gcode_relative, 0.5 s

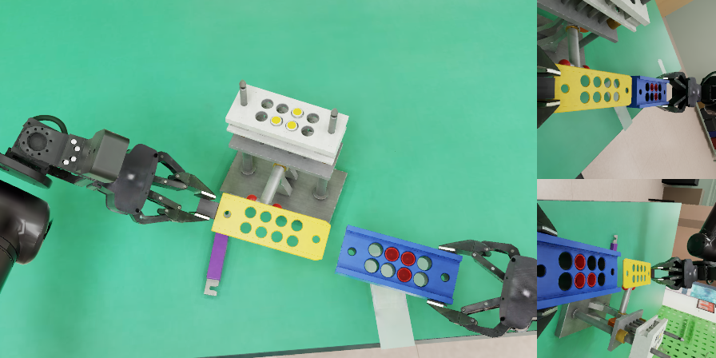R 385 -177 109, 38 87 -32, 91 -31 26, 62. L 485 124 140, -15 -85 -50, -91 32 -26, 22. Camera 150 52 831, 47 -2 -88, -5 -100 0

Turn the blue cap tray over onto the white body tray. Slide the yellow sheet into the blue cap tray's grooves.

T1 G91 G1 X0.3 Y-0.5 Z0.4 A0.0 B0.0 C0.0 S21.6
T2 G91 G1 X-8.8 Y-14.3 Z-0.4 A0.0 B0.0 C0.0 S0.0
